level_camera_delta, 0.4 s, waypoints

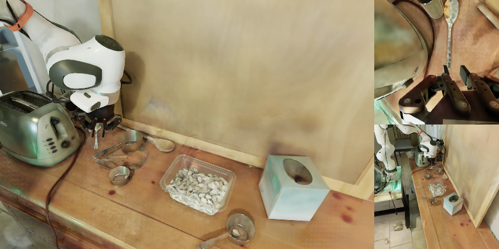R -291 461 591, -32 93 16, 91 26 32, 28. Camera 528, 3 57 82, 100 -4 0

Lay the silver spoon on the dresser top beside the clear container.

R483528530510507506499
